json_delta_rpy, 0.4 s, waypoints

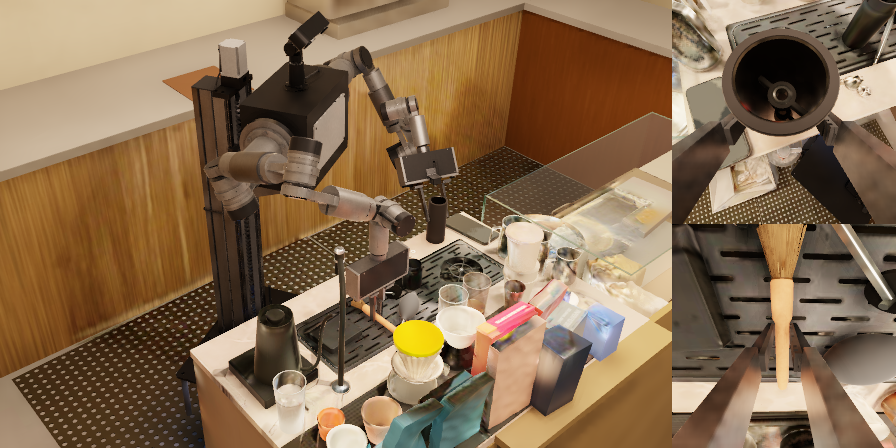R 418 -319 19, 0 1 -100, 48 88 1, 15. L 461 64 77, 39 -45 -81, -75 -66 0, 52. Base. Camera 838 -1677 1252, -30 77 -56, 93 36 0

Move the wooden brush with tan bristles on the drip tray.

{"right": {"position": {"x": -0.1, "y": 0.0, "z": -1.2}, "grip": 0.00}, "left": {"position": {"x": 0.2, "y": 0.0, "z": 0.0}, "grip": 0.20}}
